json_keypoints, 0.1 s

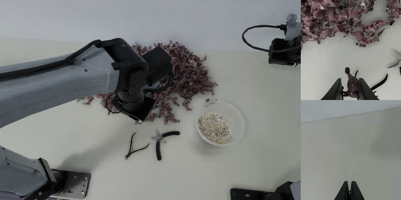R 448 -368 70, 34 -4 -94, -12 -99 0, 5. L 214 81 77, -5 4 -100, -41 -91 -2, 19. Camera 60 -1 548, 40 8 -91, 9 -99 -5
{"right": {"points": [407.1, -362.6, 182.5, 449.4, -355.2, 69.8, 446.4, -379.9, 69.8]}, "left": {"points": [219.8, 76.2, 196.8, 205.8, 63.1, 76.8, 221.7, 98.8, 77.4]}}

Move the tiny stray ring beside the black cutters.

{"right": {"points": [407.7, -361.0, 187.6, 449.5, -355.9, 74.8, 447.1, -375.7, 74.8]}, "left": {"points": [220.6, 78.1, 199.2, 207.7, 67.1, 79.2, 221.6, 98.3, 79.7]}}
